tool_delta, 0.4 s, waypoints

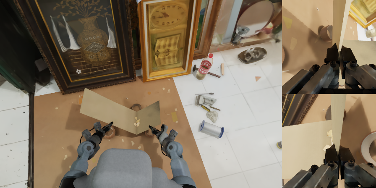R 75 1407 438, -49 56 66, 67 73 -13, 3. L -194 1344 447, 42 53 74, 66 -73 15, 3. Camera 1584, 1 89 45, 100 -1 0

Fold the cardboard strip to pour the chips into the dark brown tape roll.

R545472516486484511497 L549526531515484490497
